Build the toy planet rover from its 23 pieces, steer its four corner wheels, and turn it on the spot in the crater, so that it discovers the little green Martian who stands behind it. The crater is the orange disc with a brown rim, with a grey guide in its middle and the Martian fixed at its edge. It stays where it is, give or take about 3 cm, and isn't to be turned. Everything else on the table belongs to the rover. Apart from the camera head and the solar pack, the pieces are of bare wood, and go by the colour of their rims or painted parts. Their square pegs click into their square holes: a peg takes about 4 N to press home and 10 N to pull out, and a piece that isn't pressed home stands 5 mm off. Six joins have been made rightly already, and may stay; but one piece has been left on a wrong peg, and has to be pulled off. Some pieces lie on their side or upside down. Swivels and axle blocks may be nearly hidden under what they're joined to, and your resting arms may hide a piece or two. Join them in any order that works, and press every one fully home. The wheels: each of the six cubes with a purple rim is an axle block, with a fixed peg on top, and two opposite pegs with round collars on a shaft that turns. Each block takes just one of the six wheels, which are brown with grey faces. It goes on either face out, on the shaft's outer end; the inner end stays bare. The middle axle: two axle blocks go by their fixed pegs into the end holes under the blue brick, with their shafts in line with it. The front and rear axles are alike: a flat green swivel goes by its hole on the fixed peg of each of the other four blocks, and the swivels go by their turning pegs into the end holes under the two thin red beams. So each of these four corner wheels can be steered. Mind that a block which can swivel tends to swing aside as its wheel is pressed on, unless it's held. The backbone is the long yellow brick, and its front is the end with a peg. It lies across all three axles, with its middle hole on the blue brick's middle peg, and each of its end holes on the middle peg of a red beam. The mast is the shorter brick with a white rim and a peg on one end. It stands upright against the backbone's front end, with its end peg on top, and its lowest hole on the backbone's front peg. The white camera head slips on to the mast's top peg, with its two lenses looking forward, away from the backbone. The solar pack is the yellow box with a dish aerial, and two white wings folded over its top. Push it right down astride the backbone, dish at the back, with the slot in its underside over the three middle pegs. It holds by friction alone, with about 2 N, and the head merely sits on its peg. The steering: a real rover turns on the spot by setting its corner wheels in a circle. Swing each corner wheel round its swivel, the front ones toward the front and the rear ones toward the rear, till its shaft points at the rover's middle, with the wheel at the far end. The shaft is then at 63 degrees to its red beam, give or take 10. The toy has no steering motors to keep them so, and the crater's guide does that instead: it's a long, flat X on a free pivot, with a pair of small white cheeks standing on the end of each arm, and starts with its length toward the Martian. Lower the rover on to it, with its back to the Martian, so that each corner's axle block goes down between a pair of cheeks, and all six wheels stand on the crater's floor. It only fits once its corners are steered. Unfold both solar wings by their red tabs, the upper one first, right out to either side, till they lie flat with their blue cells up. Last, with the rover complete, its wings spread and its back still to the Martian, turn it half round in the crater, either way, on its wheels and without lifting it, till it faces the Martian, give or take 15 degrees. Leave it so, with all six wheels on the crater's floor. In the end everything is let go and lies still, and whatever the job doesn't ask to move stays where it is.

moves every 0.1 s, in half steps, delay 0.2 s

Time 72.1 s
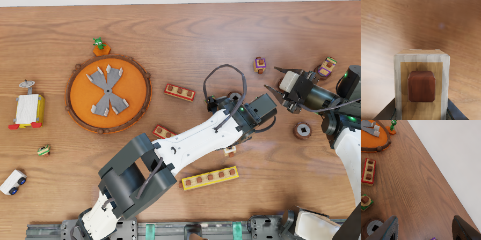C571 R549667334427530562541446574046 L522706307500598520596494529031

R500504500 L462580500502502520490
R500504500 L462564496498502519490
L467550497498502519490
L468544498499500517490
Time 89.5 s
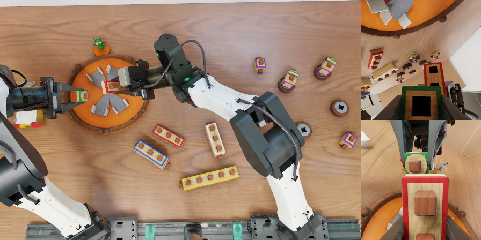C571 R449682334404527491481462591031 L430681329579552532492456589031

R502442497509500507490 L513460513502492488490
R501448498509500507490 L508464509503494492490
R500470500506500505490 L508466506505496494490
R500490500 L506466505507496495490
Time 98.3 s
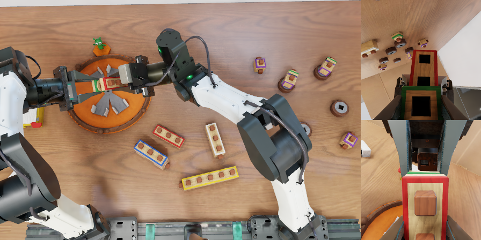C571 R449674333403523489480458589031 L441672330580550535485461591030

R496502505 L456530511499498504490
L457526512499496507490
R498500496 L460526512499496507490
R499500494 L464522510499498507490
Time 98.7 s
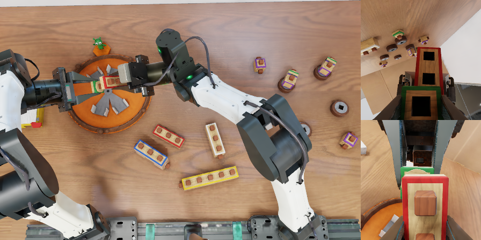C571 R449675334403524493483457589031 L440673329581548534485461591030

R501500496 L464522510498496509490
R501498496 L466522511497496508490
R501498496 L466522511497496508490
R501498496 L471522508497498508490
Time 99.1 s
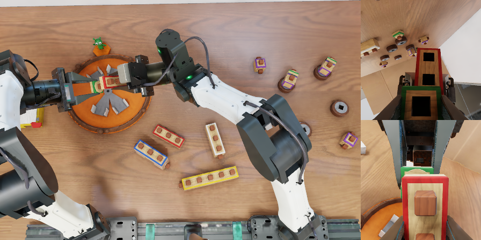C571 R449675334403524493483457589031 L439673330581548535485461591030

L483516502498500506490
L490510500
L496504499
hold
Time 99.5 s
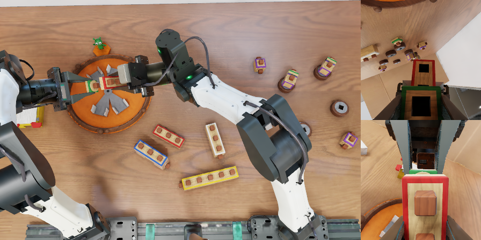C571 R449675334403524492482457589031 L436675331579550535485461591030

hold
hold
hold
L508494499
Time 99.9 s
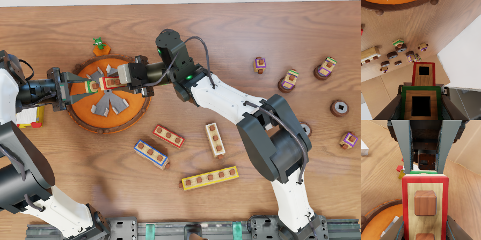C571 R449675333403523491482457589031 L435676331579551535485461591030

L516488500
L521484499
L527482498
L525482497
L522482495
L516484492
L515486491
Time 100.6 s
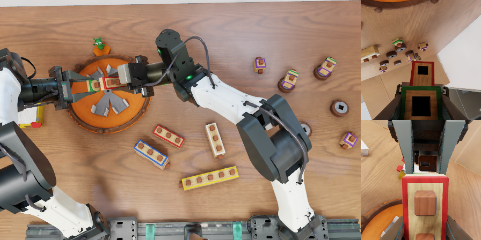C571 R449675333403523491482457589031 L437675331579551534485462591030

L515488491
L515488491
L513490493
L509496495
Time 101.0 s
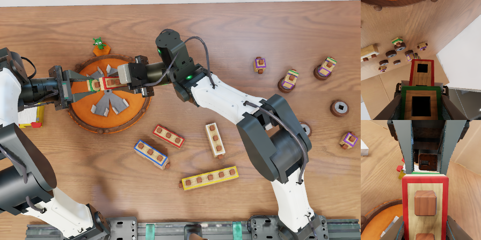C571 R449675333403523491482457589031 L438674331579551535485462591030

L504500498
hold
hold
hold
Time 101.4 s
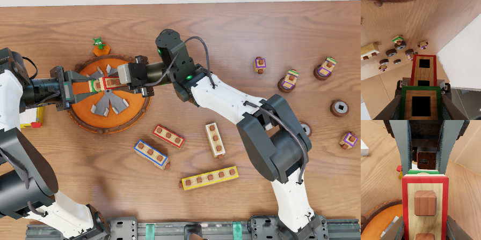C571 R449675333403523491482457589031 L439674330579551535484462591030

L504498501
L507496501
L509494502
L509492502
L504492501
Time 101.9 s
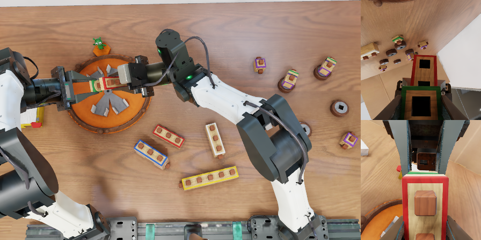C571 R449675333403523491482457589031 L439674331579551534485462591030

L503494500
hold
hold
hold
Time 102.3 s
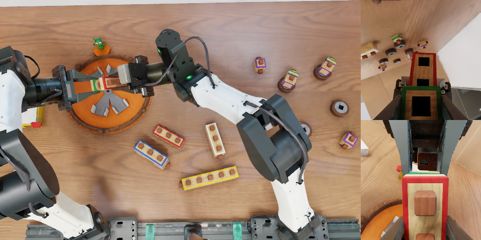C571 R449675333403523491482457589031 L440673331579551535484462591030

hold
L503496500
L503496500
L506496499
L506498499
L506498499
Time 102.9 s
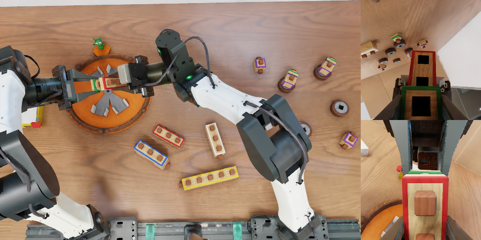C571 R449675333403523491482457589031 L440672331579550535484462591030

L504498501
L504498501
hold
hold
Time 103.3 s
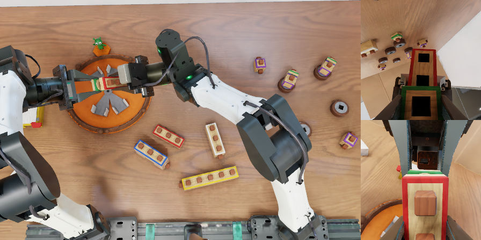C571 R449675333403523491482458589031 L441672330579550535484462591030

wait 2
R497504500 L504500501501502498490
R498506499 L507498501502504497490
R496510499498500499490 L513492500502504494490
R494514498497500498490 L513488500503504492490
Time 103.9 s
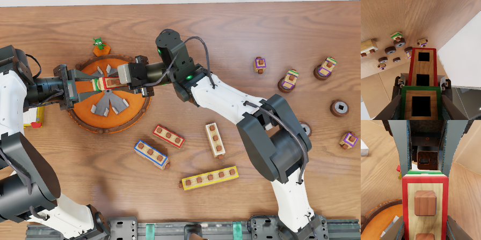C571 R449675333403523491482457589031 L442672331579550535484462591030

R492518497 L517484501505504491490
R491522495497502495490 L522480502506504489490
R489528494497502495490 L524474501508506486490
R488530493497502495490 L528470500508506483490
R486534489495502493490 L532466502509506482490
R484538488495502493490 L533462503511506480490
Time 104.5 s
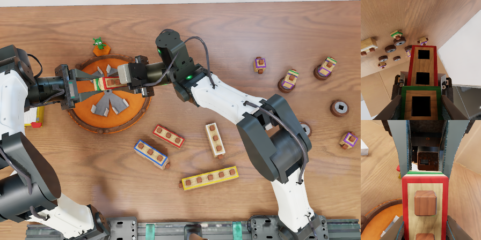C571 R449675333403524491482458589031 L442671331580549534485462591030

R483542486495502491490 L537458501511506480490
R481548485495502491490 L541452499512508479490
R480552484493502489490 L542450498511508476490
R478556483493502489490 L547444499514508476490
